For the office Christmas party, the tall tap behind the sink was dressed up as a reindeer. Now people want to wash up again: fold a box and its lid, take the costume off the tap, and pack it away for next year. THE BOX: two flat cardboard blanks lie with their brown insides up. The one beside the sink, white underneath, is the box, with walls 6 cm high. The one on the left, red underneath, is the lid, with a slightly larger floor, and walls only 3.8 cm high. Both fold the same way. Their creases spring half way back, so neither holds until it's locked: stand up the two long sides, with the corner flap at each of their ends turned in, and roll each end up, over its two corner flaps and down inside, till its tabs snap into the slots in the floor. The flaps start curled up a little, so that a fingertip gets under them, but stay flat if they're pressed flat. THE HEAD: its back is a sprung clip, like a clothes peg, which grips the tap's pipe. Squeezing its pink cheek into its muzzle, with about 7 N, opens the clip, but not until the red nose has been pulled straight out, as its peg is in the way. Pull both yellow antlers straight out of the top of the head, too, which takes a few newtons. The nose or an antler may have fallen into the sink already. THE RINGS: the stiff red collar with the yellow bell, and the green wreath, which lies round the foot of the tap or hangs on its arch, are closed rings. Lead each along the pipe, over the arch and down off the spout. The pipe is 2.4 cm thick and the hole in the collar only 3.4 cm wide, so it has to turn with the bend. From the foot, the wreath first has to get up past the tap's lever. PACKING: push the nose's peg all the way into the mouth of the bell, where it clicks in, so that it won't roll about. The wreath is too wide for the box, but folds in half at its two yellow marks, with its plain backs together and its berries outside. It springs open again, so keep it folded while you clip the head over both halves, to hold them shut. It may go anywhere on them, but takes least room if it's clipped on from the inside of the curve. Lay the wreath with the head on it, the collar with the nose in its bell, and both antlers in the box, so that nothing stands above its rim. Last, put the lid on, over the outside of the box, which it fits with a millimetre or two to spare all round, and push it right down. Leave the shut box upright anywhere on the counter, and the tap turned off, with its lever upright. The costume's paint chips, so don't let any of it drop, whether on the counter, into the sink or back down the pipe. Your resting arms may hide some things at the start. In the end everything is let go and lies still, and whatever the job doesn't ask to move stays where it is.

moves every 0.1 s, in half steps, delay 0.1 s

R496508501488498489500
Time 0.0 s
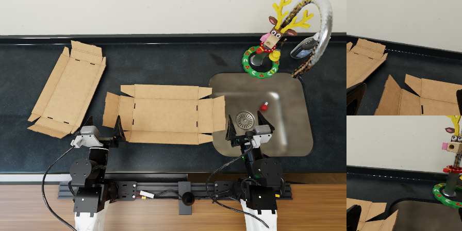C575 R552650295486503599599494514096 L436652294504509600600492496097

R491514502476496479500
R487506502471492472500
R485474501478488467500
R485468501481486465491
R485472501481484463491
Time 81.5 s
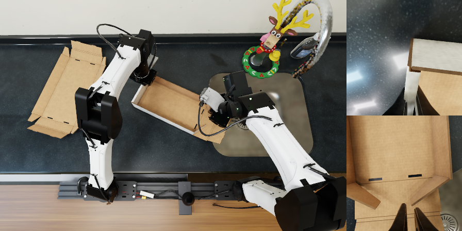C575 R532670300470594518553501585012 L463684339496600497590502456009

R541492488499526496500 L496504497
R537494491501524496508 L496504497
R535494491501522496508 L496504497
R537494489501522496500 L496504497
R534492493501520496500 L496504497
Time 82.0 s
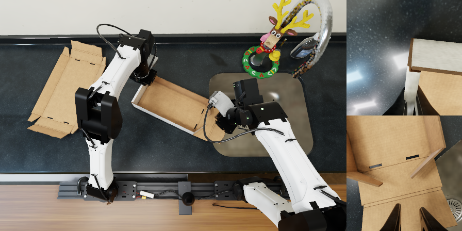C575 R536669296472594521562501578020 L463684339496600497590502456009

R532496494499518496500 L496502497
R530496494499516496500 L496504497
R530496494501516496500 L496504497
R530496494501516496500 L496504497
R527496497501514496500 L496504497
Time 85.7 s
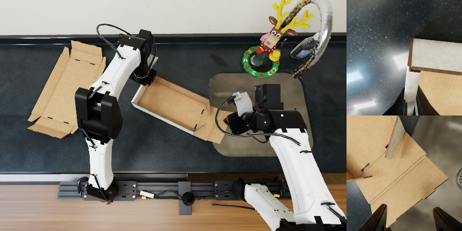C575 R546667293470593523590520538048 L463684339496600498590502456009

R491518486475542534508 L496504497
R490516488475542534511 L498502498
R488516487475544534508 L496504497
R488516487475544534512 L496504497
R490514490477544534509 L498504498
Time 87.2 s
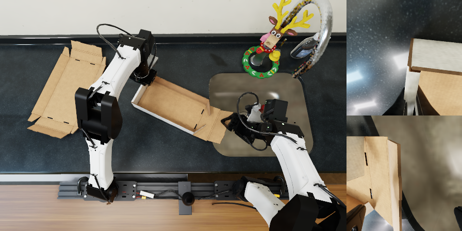C575 R548683291452583528576555465087 L463684339496600498590502456009

R467546493490498508500 L496504497
R452520504494498509500 L498504498
R442508513496498507500 L498504498
R441510510493500507500 L496504497
R441512508491500504500 L496504497
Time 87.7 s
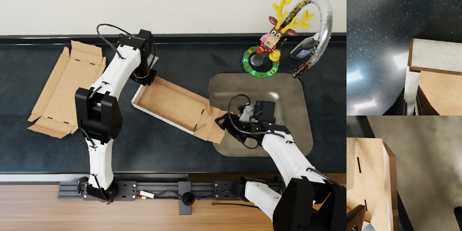C575 R542688293450582528575557466087 L463684339496600498590502456009

R445514511489502504500 L498504498
R459500510491502502500 L498504498
R474488507494504501500 L496504497
R481474512 L498504498
R482464517 L498504498
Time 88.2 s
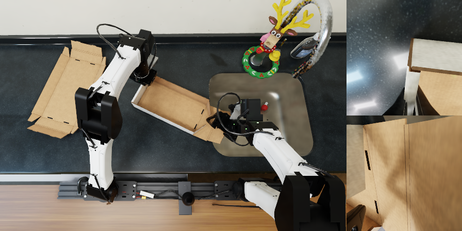C575 R534689293449583524573556461087 L463684339496600498590502456009

R476454526 L498502498
R470454528506498499500 L498504498
R457464532506496501500 L498504498
R450474535 L498504498
R448468534 L498504498
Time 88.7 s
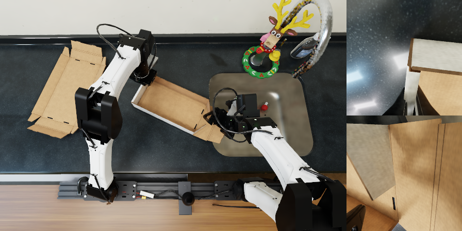C575 R529684297449583524574556462087 L463684339496600498590502456009

R448462534 L498504498
R448460534 L498504498
R444462533 L498504498
R438468534506498511500 L498504498
R434474533509498518500 L501504496
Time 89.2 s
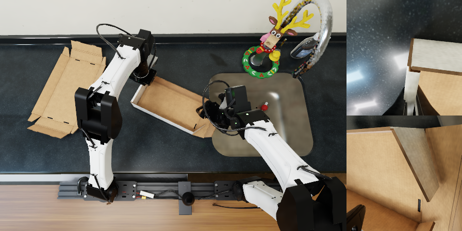C575 R522678301451583526574556463088 L462684340495600498590503456009

R450480522511498527500 L503504496
R465482509511496535500 L503504496
R479488494510492539500 L503504495
R485488483510492541500 L503504496
R492500478506490530469 L503502495
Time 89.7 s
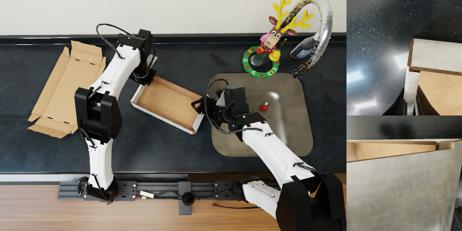C575 R518676307440571535564570468088 L462684340495600498590503456009

R499514473502490519469 L503502496
R492508478501490515485 L503504495
R500500500500500500500 L507504493
R500500500500500500500 L508504491
R499496504 L508504491
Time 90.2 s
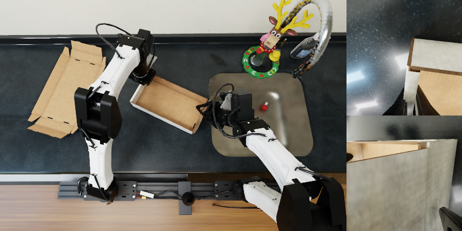C575 R520677305436567538560574468058 L462684340495600498590504456009

R496490511506498501500 L508504491
R496490511506498501500 L508504491
R496488511506498501500 L506502493
R496488511506498501500 L502500498500500500492
R496488511506498501500 L500500500
R496488511506498501500
R496488511506498501500
R496490511506498501500
R496490511506498501500
R496490509
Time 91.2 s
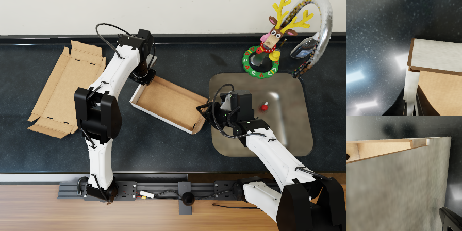C575 R520677305437568538560573468058 L462684340495600498590504456009

R496492507
R496492507
R496492507
R496492507
R496492507
R496492507
R497494505
R497494505
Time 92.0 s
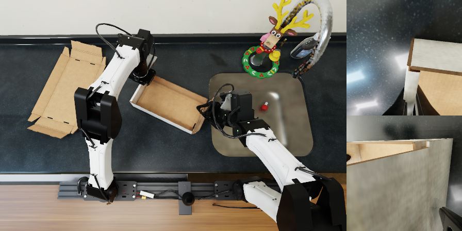C575 R520677305437568538560574468058 L462684340494600498590504456009

R497494505
R497494505
R498496502
hold
hold
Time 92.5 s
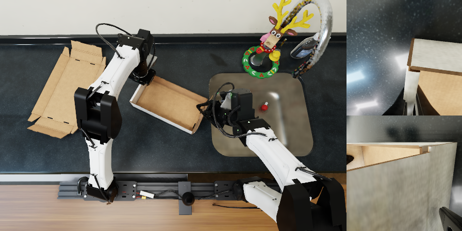C575 R520676306437567539560574469058 L462684340494600499590504456009

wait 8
R500500500
hold
hold
hold
hold
hold
hold
R493492496499498504515
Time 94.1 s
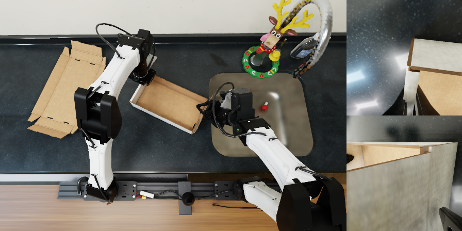C575 R520676306436567539560574470058 L461684340494600499590504456009

R486484491500496508515
R480480486498494510523
R477476481498492512516
R483466484500494512508
R488458487503496513500
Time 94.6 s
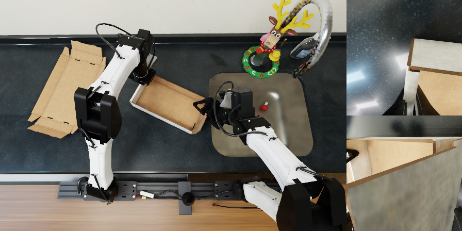C575 R518674306433564536557577471088 L461684340494600499589504456009

R491452492505498513500
R493448496505498513500
R488444500504500511500
R487440503503502507500
R471456512503502505500
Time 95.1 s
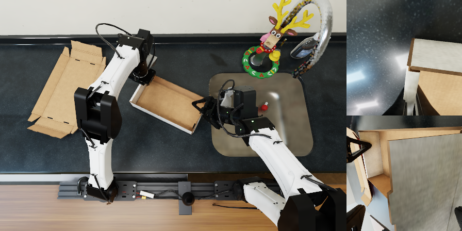C575 R516667305428560535554580474088 L461684340494600499589504455009

R457476520
R451508519
R458532518494506499500
R471548512491510496500
R480550508491510496500
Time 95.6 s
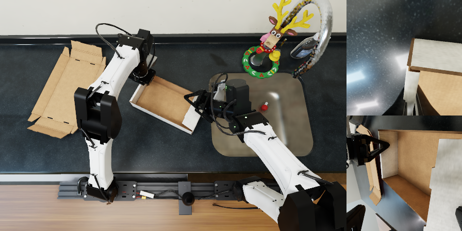C575 R508662309424555536551584479088 L461684340494600499589504455009

R494544501489510494500
R502542492489510494500
R518526483493508496500
R532516476496508501500
R541508468497506505500
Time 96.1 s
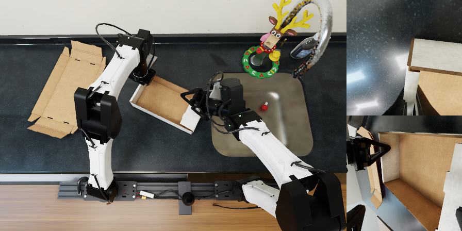C575 R506664311424554537549584479088 L461684340494600499589504455009

R546496463498506510500
R545506462502502513500
R541520459502500513500
R539532459502498513500
R537534459502498513500
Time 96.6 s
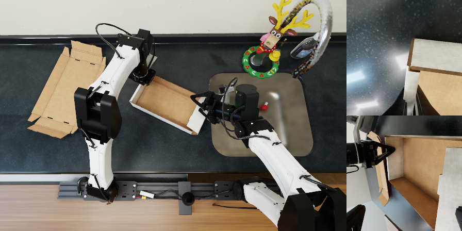C575 R514662308421546541541589480088 L461684340494600499589504455009

R526540462503498515500
R513544466503498513500
R506550469498498512500
R506556471488500510500
R501558474482502507500
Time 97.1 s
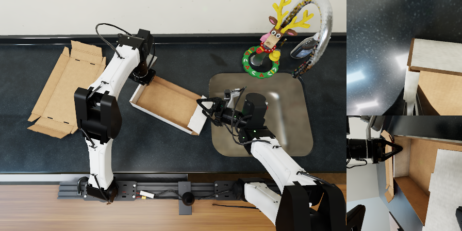C575 R518664306416532543532594492088 L461684340494600499589504455009

R499554477481504502500
R494552478482504500500
R494552480482506500500
R496550481482506498500
R496548479482506498500
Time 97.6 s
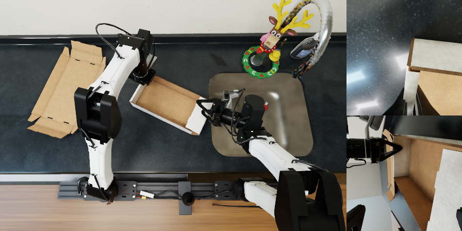C575 R517666307415530543530595493088 L461684340494600499589504455009

R499546477482506496500
R501546478482506496500
R501544476482506496500
R501544476482506496500
R501544476482506496500
R501544476482506496500
R501544476482506496500
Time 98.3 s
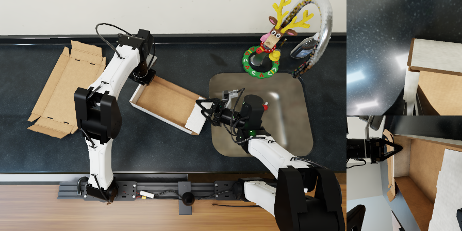C575 R517666307415530543529595493088 L461684340494600499589504455009

R501544478480506496500
R500540480482506496500
R500538482482504496500
R500538482482504496500
R500538482482504496500
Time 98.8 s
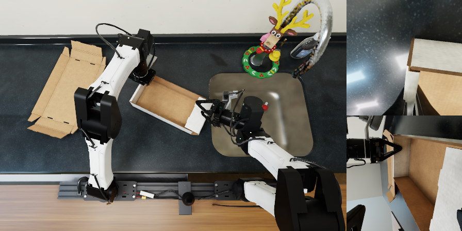C575 R517667307415530544529595492088 L461684340494600499589505455009

R500538482482504496500
R500538482484504497500
R500536482484504497500
R500538482484502497500
R500538482482502496500
R500538482482502496500
R500536482484502497500
R500500500500500500500
hold
hold
R500504498
R500504500
R500504500 L500500500
R500504500
hold
R500504500
R500504500
R500504500
R500504500
R500504500
R500504500
R500504500
R500504500
R500504500
hold
hold
R500500500
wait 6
R507490485492502498500
R514482470482504496500
R529488469487504493500
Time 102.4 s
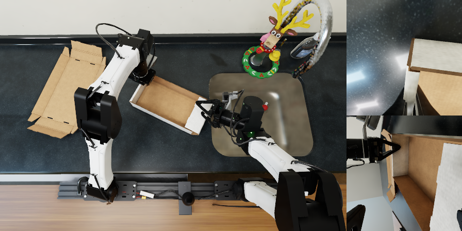C575 R517667305415532542530595487088 L461684340494600499589505455009

R542494484500502490500
R535506501510502490500
R521516508515500489500
R514530511511502488500
R514542511507504487500
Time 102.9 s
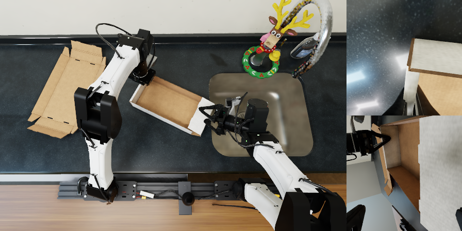C575 R520667299415537538531593479088 L461684340494600499589505455009

R507544518505506485500
R502546521502510482500
R501546525500514480500
R506546522496516481500
R506542520493516482500
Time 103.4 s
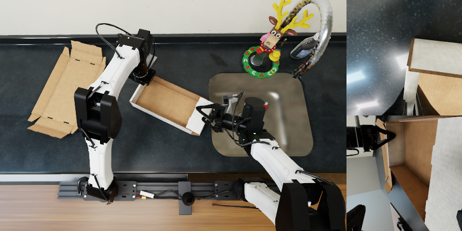C575 R517667301414535537532594487088 L461684340494600499589505455009

R504542519493516484500
R501542523493514484500
R499542522493514484500
R500540520493514484500
R507542518493514484500
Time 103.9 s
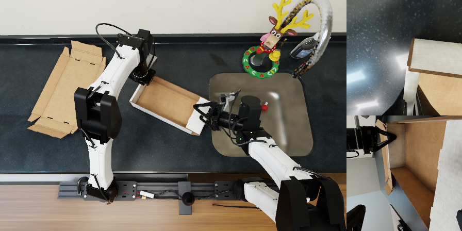C575 R514667303414535537532594486088 L461684340494600499589505455009

R511542515495514485500
R514542513495514485500
R514542513495514485500
R514542511495514485500
R514542511495514485500
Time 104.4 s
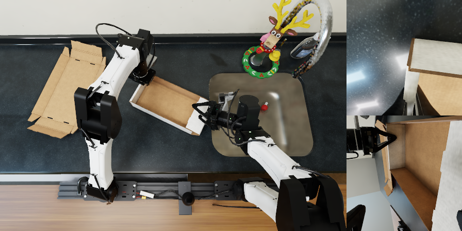C575 R514667303414535537532594486088 L461684340494600499589505455009

R514542511495514485500
R514542511495514485500
R516542511495514485500
R516542511495514485500
R516542511495514485500
R516542511495514485500
R516542511495514485500
R500500500500500500500
hold
R500506500
R500508500
R500508500
R500508500
R500508500
R500508500
R500508500
R500508500
R500508500
R500508500
R500508500
R500508500
R500508500
R500508500
R500508500
R500508500
R500508500
R500508500
R500508500
R500506500
R500502500
R500500500500500500500
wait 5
R520486500496508491508
R541472500492514480508
R558484494495512473505
R569496502506508469500
R575504503513504466500
